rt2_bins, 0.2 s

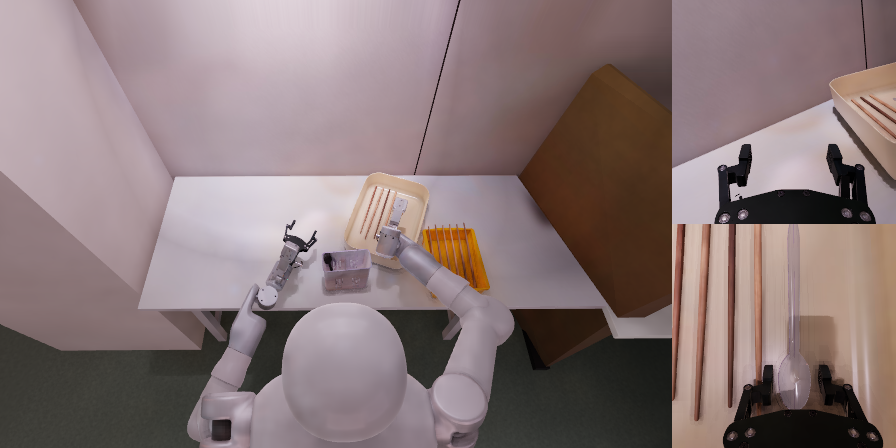R 617 -215 21, 54 -22 -81, -37 -93 0, 42. L 588 97 137, 90 -43 8, -39 -88 -26, 69. Camera -81 16 1206, 54 -2 -84, -4 -100 0

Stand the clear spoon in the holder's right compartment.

0 128 128 127 127 128 126 185 128 128 128 128 128 128 0
